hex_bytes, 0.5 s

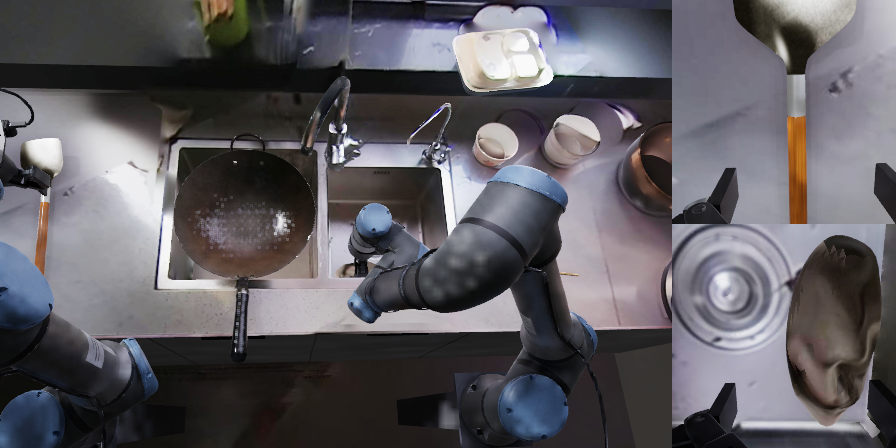R 163 1331 409, -1 100 0, 5 0 -100, 87. L -619 1084 468, 0 100 1, 99 0 13, 88. Camera 1396, 7 93 36, 100 -8 0

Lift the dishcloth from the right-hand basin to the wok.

80281783E80280B80B017800800800800800800000
